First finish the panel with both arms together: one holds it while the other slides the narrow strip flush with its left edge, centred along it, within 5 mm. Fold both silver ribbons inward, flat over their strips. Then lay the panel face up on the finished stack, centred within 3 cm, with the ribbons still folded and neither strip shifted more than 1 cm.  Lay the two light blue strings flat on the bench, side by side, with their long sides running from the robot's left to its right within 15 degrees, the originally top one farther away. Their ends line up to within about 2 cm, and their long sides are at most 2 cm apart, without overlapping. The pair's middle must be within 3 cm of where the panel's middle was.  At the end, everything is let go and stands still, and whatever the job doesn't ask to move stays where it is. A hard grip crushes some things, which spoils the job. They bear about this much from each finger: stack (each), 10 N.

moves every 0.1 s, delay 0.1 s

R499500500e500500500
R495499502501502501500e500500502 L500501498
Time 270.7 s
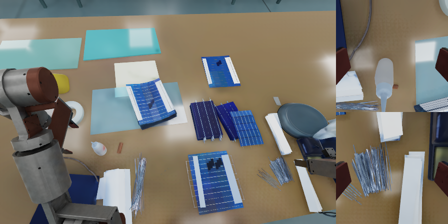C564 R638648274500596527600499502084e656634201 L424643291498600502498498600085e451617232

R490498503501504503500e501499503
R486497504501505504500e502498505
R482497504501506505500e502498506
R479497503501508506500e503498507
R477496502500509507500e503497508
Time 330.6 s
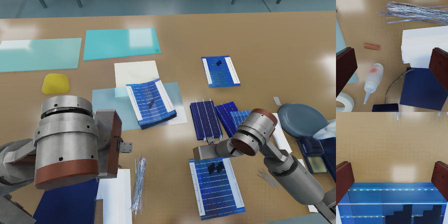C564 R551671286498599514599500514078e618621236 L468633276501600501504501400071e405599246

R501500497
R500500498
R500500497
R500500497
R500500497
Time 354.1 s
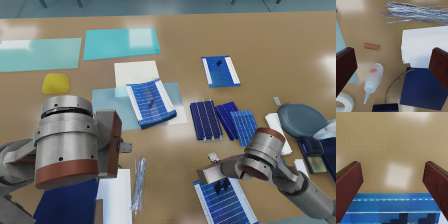C564 R552671271496599513595499533060e625625232 L468633276501600501504501400071e405599246

R500502500
R500502500
R500502500
R500500500
hold
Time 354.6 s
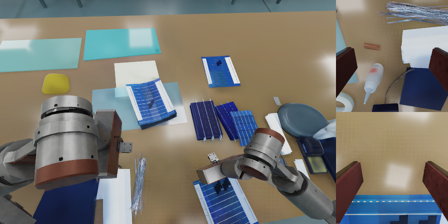C564 R552671271496599513594499533060e625625232 L468633276501600501504501400071e405599246

hold
R501499500
R501498500
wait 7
R500500498
R501501497
R501502497
R501502497
R501501497
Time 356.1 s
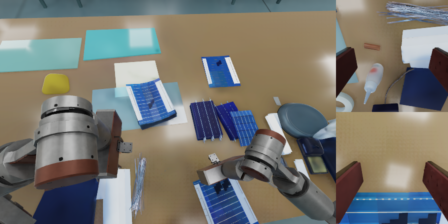C564 R552671270496599513595499532060e625625231 L468633276501600501504501400071e405599246

R501501497
R501501497
R501501496
R501500496
R501500496
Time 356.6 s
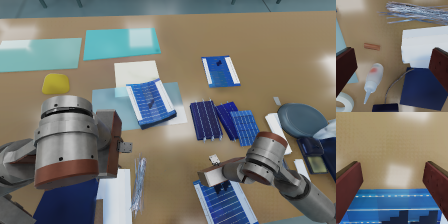C564 R553671269496599514595499532060e626626230 L468633276501600501504501400071e405599246

R502501496
R501501497
R501501497
R501501496
R501500496
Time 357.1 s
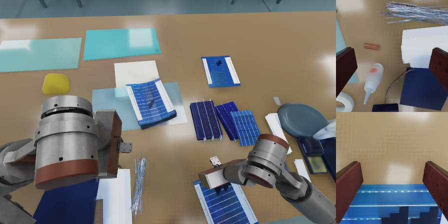C564 R553671268496599514595500532060e626626230 L468633276501600501504501400071e405599246

R502500496
R502501495
R501501496
R501501496
R501500496
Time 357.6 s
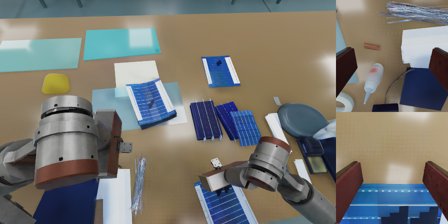C564 R554671266496599514595500532060e627627229 L468633276501600501504501400071e405599246

R501500496
R502501496
R501499498
R500498501
R499492502
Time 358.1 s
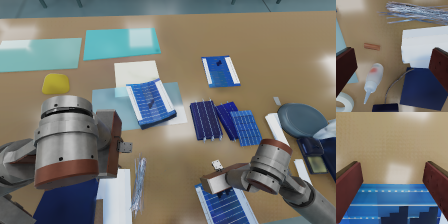C564 R555671264496599513595499532060e627627229 L468633276501600501504501400071e405599246

R499486503
R499473503
R499463501
R499476501
R499494501
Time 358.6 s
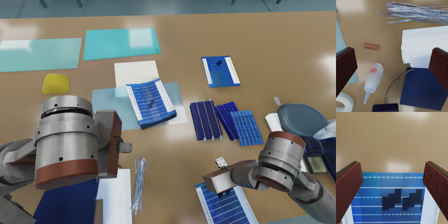C564 R555661265497599513595499533060e625624232 L468633276501600501504501400071e405599246

hold
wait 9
R500502501501499501500e503502498
R498505502503497505500e512506493
R496508503506494509500e524510486
R497509503509492512500e534513479
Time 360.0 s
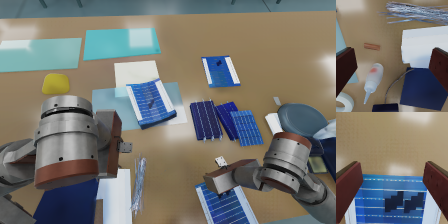C564 R553661266489598517593504537060e631626229 L468633276501600501504501400071e405599246

R497507500511490514500e542515472
R497503496513488515500e547514467
R498497491514488515500e549511464
R499491486514488515500e548508462
R499487482513489513500e544504464
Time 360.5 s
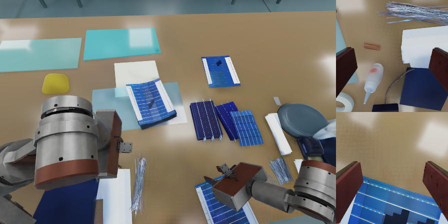C564 R550661263456584532578517560060e651631216 L468633276501600501504501400071e405599246

R500486480511491510500e537501469
R500487483509493508500e528499475
R501492489506496505500e518499484
R501497496e507499494
hold
